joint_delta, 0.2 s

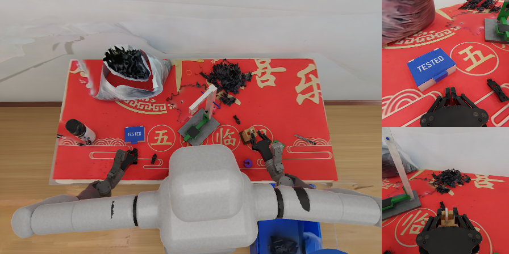R joints -39 75 -36 -114 33 -43 -36, 307 -272 123, 95 28 -17, 28 -96 1, 25. L joints 11 83 63 -104 -52 -39 10, 288 307 18, 79 -43 -45, -47 -88 1, 3. Camera 0 44 1200, 32 -1 -95, -5 -100 0

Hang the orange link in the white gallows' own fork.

R525464497525506518531501 L500500500500500500500499
